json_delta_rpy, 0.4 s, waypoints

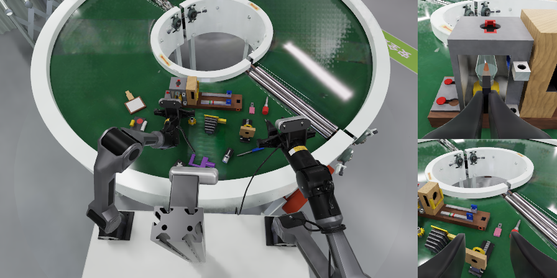R 253 -227 291, 91 23 -36, 25 -97 2, 42. L 480 113 71, 97 -1 -26, -1 -100 1, 7. Camera -145 -39 921, 47 1 -88, 4 -100 1

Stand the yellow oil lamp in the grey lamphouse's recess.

{"right": {"rotation": {"roll": -0.1, "pitch": 0.0, "yaw": 0.0}, "grip": 0.43}, "left": {"position": {"x": 14.3, "y": -1.6, "z": -5.0}, "rotation": {"roll": 0.3, "pitch": 1.0, "yaw": -0.5}, "grip": 0.00}}
